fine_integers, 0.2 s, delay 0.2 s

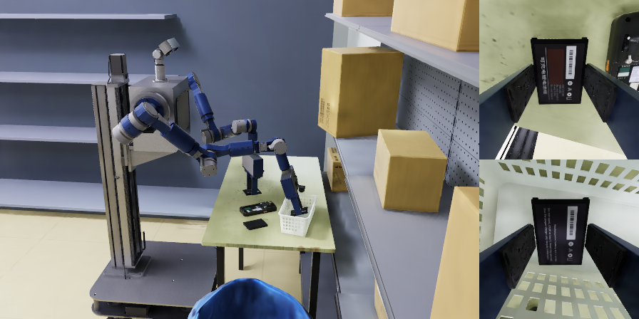R 595 -114 34, 33 -3 -94, -6 -100 1, 52. L 388 22 53, 0 -1 -100, 41 -91 1, 52. Camera 519 -1776 857, -10 93 -34, 99 10 0
59528,-11350,3352,30767,-820,5215,5209,38780,2205,5303,30654,6605,-32,5186

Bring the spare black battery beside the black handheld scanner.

59922,-11303,3864,30710,-927,5321,4106,38224,-749,2460,30313,8077,-42,4103
